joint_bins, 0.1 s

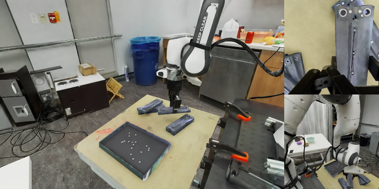R joints -30 35 9 -138 -34 171 -29, 439 -108 -28, 0 1 -100, -66 75 1, 53. Camera 180 489 398, 54 -70 -47, -81 -59 -4

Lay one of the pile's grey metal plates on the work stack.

128 129 126 127 120 130 120 39
